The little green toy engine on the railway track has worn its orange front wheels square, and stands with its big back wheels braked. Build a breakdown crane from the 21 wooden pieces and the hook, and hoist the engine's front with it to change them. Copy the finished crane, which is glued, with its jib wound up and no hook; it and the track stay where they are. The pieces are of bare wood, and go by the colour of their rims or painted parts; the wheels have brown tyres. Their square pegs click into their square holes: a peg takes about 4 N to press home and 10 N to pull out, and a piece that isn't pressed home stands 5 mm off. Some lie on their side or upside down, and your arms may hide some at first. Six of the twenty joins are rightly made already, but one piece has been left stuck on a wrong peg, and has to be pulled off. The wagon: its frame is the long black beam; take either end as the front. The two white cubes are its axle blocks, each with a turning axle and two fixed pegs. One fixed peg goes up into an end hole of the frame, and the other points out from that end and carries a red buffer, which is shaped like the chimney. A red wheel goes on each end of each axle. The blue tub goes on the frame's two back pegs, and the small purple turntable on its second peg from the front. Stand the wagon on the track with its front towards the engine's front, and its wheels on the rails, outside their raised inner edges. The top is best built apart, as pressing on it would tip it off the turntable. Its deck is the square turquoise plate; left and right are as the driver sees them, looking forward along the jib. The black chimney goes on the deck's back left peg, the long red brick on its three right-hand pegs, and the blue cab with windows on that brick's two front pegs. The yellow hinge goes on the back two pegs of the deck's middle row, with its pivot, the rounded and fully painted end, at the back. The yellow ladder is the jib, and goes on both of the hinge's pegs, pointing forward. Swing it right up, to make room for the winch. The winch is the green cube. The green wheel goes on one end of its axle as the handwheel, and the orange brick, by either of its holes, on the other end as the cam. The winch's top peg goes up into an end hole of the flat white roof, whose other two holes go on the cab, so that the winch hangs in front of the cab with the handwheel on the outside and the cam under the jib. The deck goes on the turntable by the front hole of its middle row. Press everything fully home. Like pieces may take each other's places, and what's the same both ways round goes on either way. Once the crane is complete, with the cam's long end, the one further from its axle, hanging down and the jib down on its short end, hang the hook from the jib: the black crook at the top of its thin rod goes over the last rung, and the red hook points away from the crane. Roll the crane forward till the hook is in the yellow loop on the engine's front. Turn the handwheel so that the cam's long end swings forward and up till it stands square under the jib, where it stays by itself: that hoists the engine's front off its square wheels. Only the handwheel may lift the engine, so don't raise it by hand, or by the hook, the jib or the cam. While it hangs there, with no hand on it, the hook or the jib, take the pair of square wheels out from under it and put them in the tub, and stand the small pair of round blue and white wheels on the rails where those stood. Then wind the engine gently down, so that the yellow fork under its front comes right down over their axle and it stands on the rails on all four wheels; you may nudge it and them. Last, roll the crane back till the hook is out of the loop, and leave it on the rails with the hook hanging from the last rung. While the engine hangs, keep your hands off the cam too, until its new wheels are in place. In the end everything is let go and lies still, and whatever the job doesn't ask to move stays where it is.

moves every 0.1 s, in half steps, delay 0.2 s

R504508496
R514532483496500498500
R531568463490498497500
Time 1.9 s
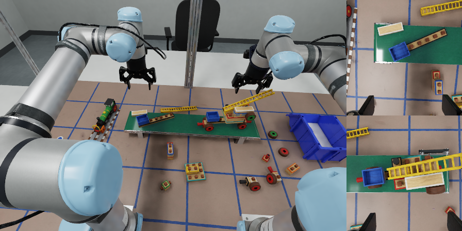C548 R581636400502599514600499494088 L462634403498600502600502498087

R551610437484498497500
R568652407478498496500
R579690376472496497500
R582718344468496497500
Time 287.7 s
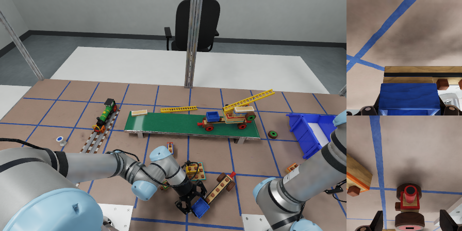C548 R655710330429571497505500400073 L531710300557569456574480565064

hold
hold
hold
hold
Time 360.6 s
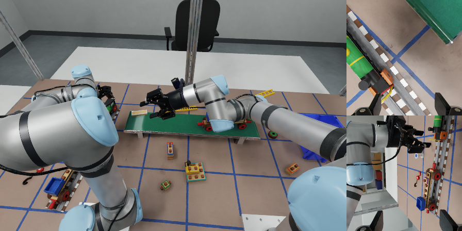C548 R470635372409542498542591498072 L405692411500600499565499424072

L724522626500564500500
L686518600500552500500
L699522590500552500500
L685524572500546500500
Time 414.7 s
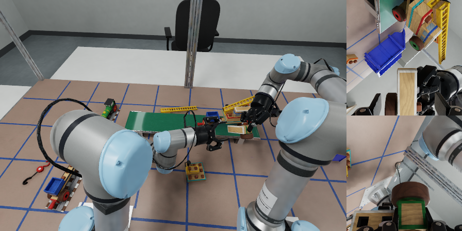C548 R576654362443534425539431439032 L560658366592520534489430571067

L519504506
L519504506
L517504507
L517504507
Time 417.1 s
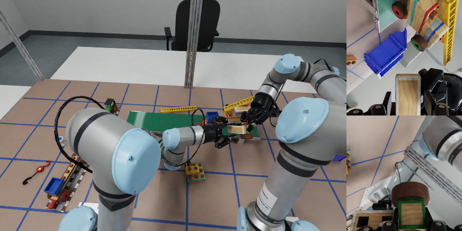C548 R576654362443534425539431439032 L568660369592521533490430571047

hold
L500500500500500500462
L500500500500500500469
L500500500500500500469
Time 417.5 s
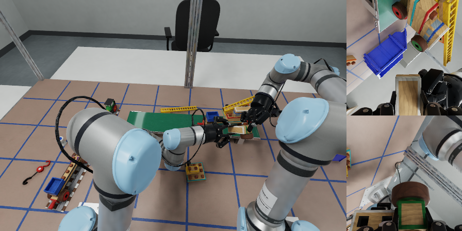C548 R576654362443534425539431439032 L569660369592521534490430571031

L500500500500500500469
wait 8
R500500500500500500516
R500500500500500500516
R500500500500500500516
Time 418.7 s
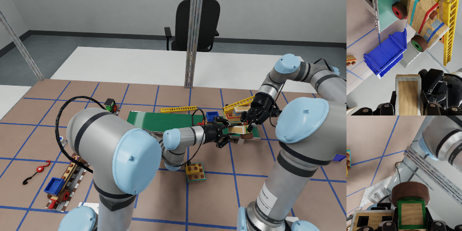C548 R576654362443534425539431439032 L569660369592521534490430571031

R500500500500500500516
R502500502500500500516
R502498504
R509496509
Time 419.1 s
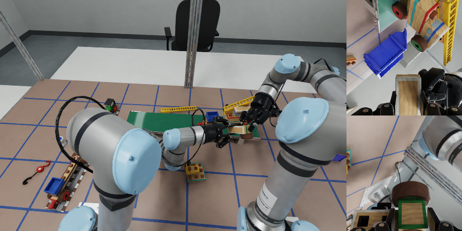C548 R576654362443534425539431439046 L569660369592521534490430571031

R511494515
R516494519
R516494519
R518494518
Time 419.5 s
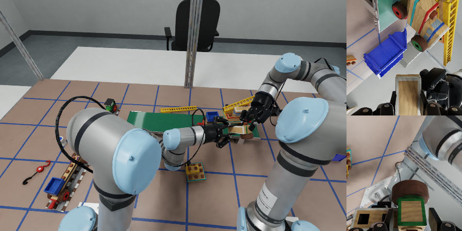C548 R576653363443534425539431439048 L569660369592521534490430571031

R518494518
R516494519
R516494517
R513494515
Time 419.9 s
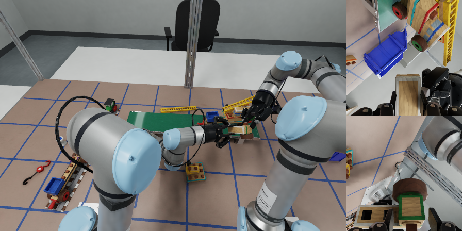C548 R578652365443534425539431439048 L569660369592521534490430571031

R513496515
R511498511
R511498511498500500525
R509498509498500500525
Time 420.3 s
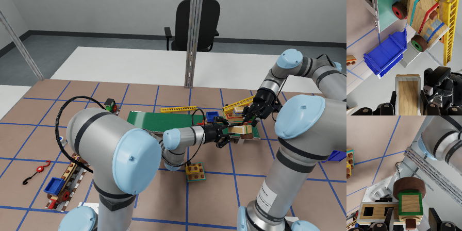C548 R579651367443534425539431439048 L569660369592521534490430571031

R509498509500500500525
R509498509500500500525
R509500507500500500518
R509500507
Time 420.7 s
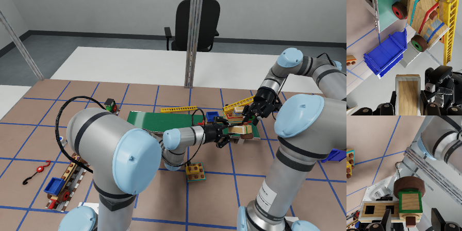C548 R580651368444534425539431439061 L569660369592521534490430571031

R509500507
R509500507
R509498507
R509498507
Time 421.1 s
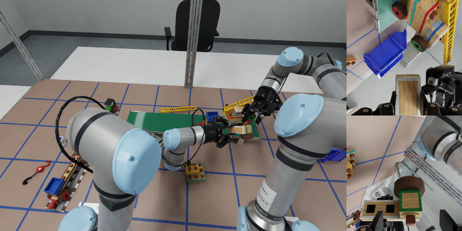C548 R581650369444534425539431439072 L569660369592521534490430571031

R509498507
R509500507
R509500507
R509500507
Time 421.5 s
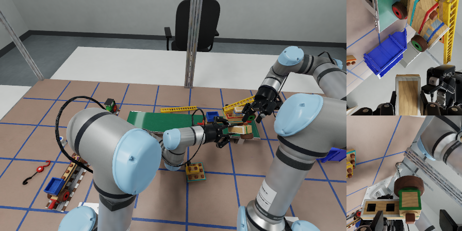C548 R581650370444534425539431439072 L569660369592521534490430571031

R507500505
R504500504
R504502502
R504502502
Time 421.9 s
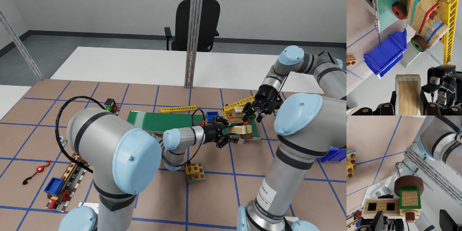C548 R582650370444534425539431439072 L569660369592521534490430571031

R504502502
hold
hold
hold
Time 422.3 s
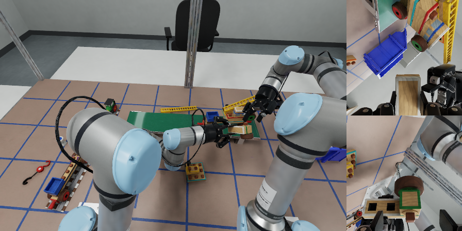C548 R582650371444534425539431439072 L569660369592521534490430571031

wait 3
L498500500498500498490
L496502500492498499490
L494502501482494498490
L490506501470488497490
L486508501455482496490
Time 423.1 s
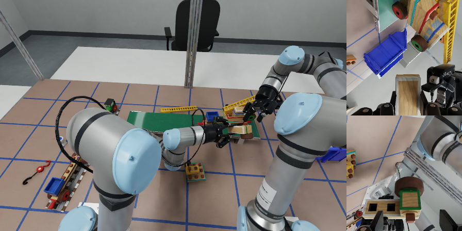C548 R583650371444534425539431439072 L568661369592521534490431572031

L482510500443478493490
L478514498433472492490
L474516496425468491490
L467520495419464489490
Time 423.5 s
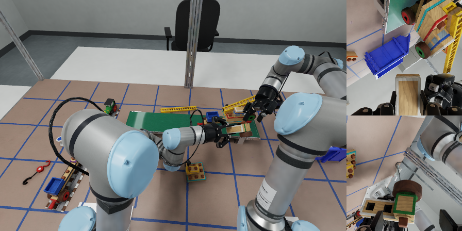C548 R583650371444534425539431439072 L567662370590526536484444581031

L463524491413458490490
L459528488411454488490
L457530486409450488490
L452534482409448488490
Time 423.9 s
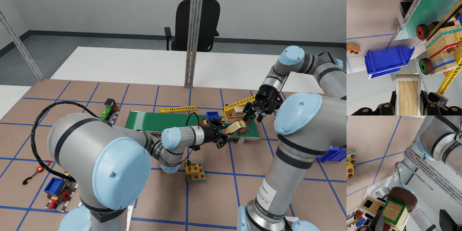C548 R583650371444534425539431439072 L563664370586534538469474592031

L450534480411446488490
L450536476415446488490
L449536474419446489490
L449534474425448489490
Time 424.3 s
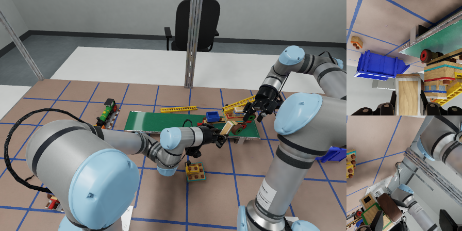C548 R583650371444534425539431439072 L558668368579546541450511586031

L453532474433450490490
L456530476441454491490
L462526477449460495490
L468522481459468496490
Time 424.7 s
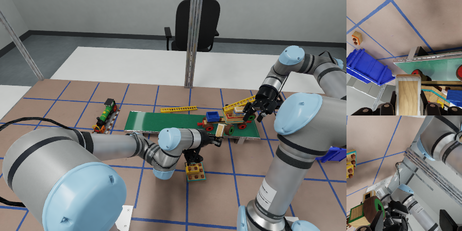C548 R583650371444534425539431439072 L552672365572555541434538565031

L477516486472476497490
L485510489482484498490
L491506493490490499490
L495502494496496500490
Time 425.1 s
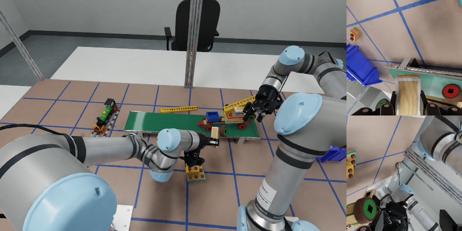C548 R583650371444534425539431439072 L548675363568561541427550547031

L498500496
hold
L498498500498498500490
L494494505496492498490
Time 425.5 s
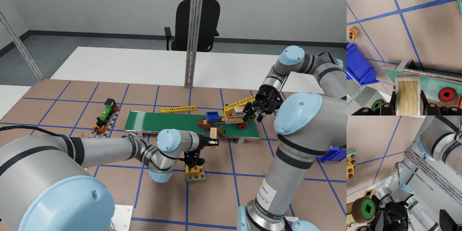C548 R583650371444534425539431439072 L547675362567562541426552543031

L489488511489484495490
L482480518483474493490
L472472527477464490490
L463464533471454487490
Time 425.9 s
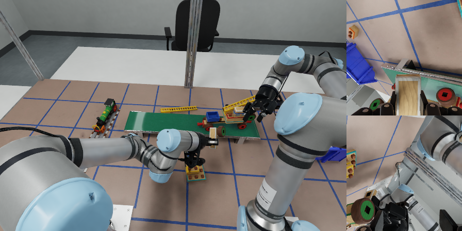C548 R582650371444534425539431439072 L547675363566563541425553539031

L455456540464444483490
L448450543462436479490
L440442544458430478490
L434438542457424474490
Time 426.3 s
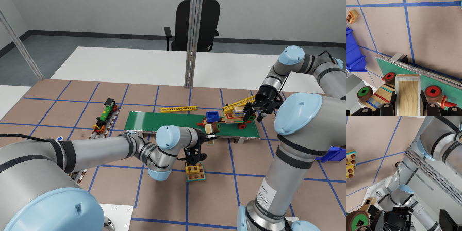C548 R582650371444534425539431439072 L543671366561565545422560519031

L427434541457420472490
L423430537459416470490
L419430533461416469490
L418430529463416467490
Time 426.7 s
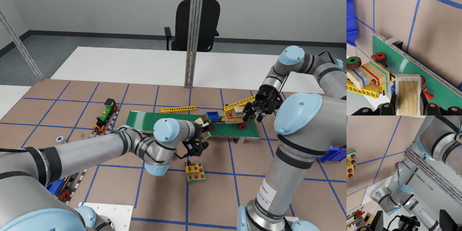C548 R582650371444534425539431439072 L535665370553568551428568484031

L418430526465418467490
L422434521469422469490
L425438517473428470490
L433442512477436472490
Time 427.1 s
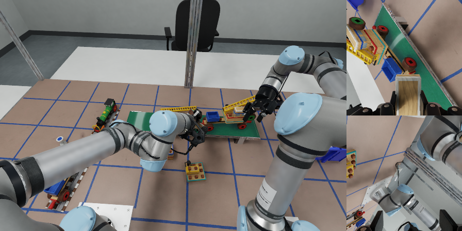C548 R582650371444534425539431439072 L525657374543570556449571451031

L441450509482444476490
L452458506486454479490
L464468505491466485490
L476478504495478490490
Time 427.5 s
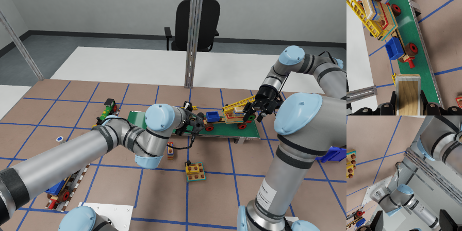C548 R582650371444534425539431439072 L517650375535572560474569433031

L486486503497488494490
L492492503500494498490
L496494502
L498496504
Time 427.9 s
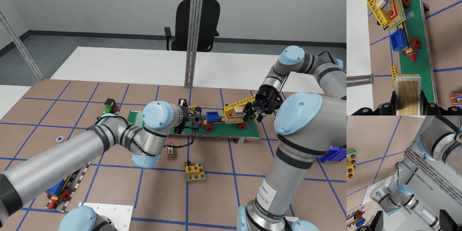C548 R582650371444534425539431439072 L514647375532572561485568428031

L500496504
L500496504
L502498502
hold
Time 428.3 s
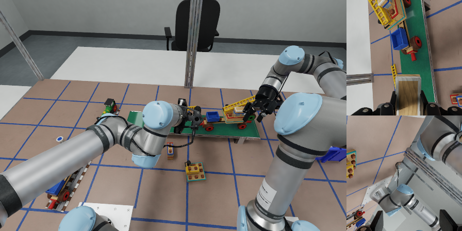C548 R582650371444534425539431439072 L513647375531572562485568428031

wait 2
L500504500498500498490
L498510500496496496490
L498518502489490495490
L494532505483482491490
L493546507475472488490
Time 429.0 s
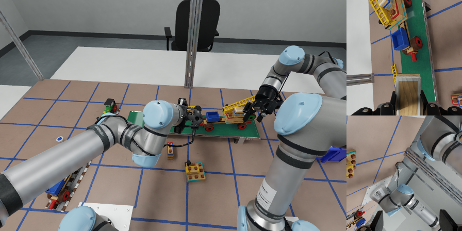C548 R582650371444534425539431439072 L514647376531572562486568428031

L491558509470464483490
L487570509464454481490
L485580507460446478490
L483588508454440478490
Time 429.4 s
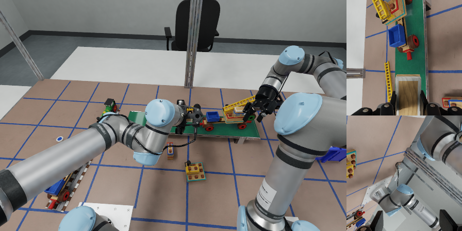C548 R582650371444534425539431439072 L513652377529576558497561421031

L480596506452432476490
L476600504450426476490
L474604500448420477490
L472608499448416479490
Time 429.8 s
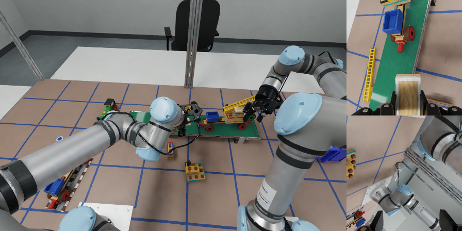C548 R582650371444534425539431439072 L511662378524583550522545414031

L469608495448412481490
L469608491448408485490
L467606487451406486490
L467604485453406490490
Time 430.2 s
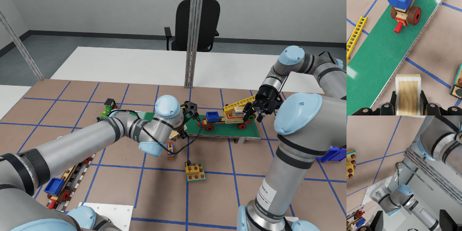C548 R582650371444534425539431439072 L508675378517591538554524419031

L464600483455406494490
L464594481457408496490
L464588479462410499490
L466580479466416501490
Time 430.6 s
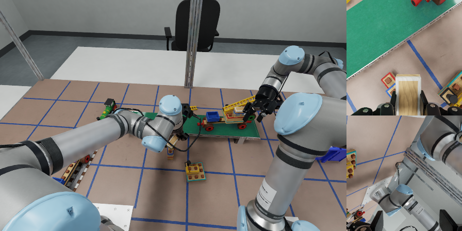C548 R582650371444534425539431439072 L504687376509597524582506443031

L468572479468422503490
L470564479472428505490
L474556480476436506490
L478546482480446506490
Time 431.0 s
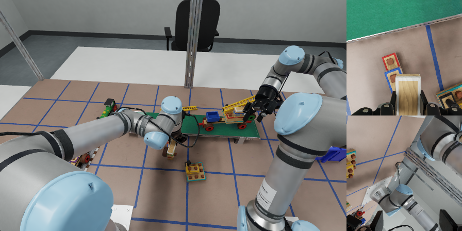C548 R582650371444534425539431439072 L500697374503599511597500474031

L483536486484458505490
L485526489488470505490
L489516493492480503490
L493510495496488502490
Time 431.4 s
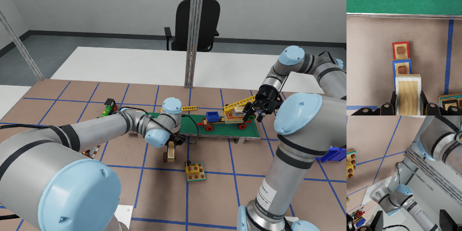C548 R582650371444534425539431439072 L498703372499600503600501498031

L496506496498494500490
L498504498
hold
hold
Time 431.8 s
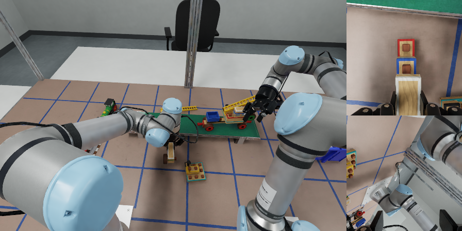C548 R582650371444534425539431439072 L497704371498600500600502504031

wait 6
L499502506
L499504512498500500490
L499506516
L500506520
L500506520
L500506520
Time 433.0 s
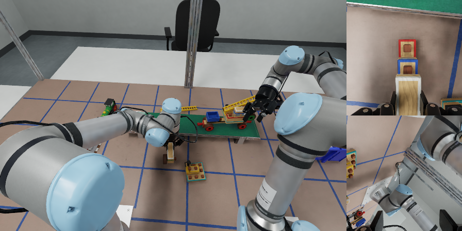C548 R582650371444534425539431439072 L497705372498600500600502504031

L500506518498498500490
L500506518
L499504514
L501506510
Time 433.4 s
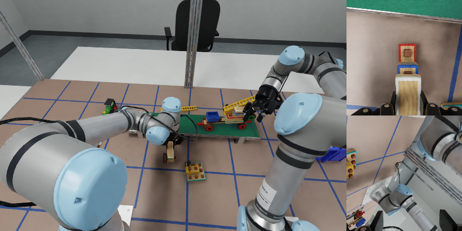C548 R582650371444534425539431439072 L497706374498600499600502504031

L501506506
L500506504
L500506504
L500508504
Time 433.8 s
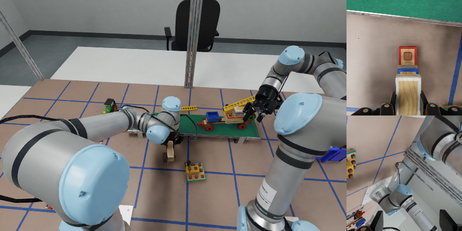C548 R582650371444534425539431439072 L496707375498600498600502505031

L500506502
L500506500
L500506500
L500504500
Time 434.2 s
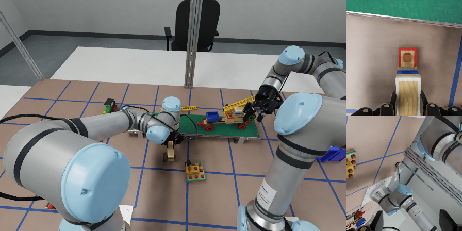C548 R582650371444534425539431439072 L497708375498600498600502505031

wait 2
L500502500
hold
L498502500
hold
L498502498
hold
L500502496
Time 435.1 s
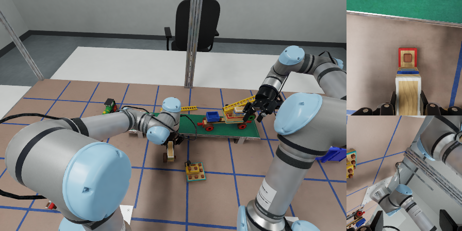C548 R582650371444534425539431439072 L496709375498600498600502505031

L502502498
hold
L502502500
L502502502
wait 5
L500500502
L500502502
L500504502
L500504500
L500506500
L498508498
L498508498
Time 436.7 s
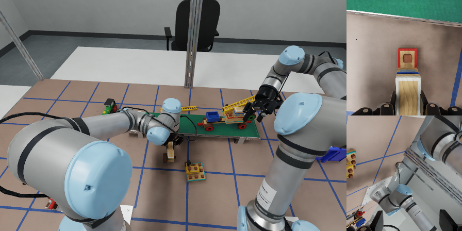C548 R582650371444534425539431439072 L497710375498600498600502505031

L498510496
L498510496
L498510496
L498510496
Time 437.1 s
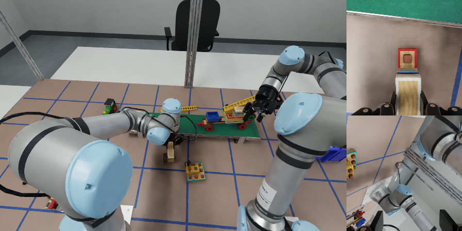C548 R582650371444534425539431439072 L497710376498600499600502505031

L497508494
L497508494
L497506494
L498504496
